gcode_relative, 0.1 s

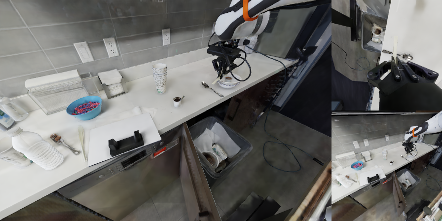R 655 -134 126, 6 -5 -100, 97 22 5, 12. Camera 245 466 451, 67 -37 -65, -52 -85 -5

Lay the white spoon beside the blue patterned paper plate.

G91 G1 X3.4 Y-27.0 Z0.0 A-0.4 B-0.1 C5.4 S0.1
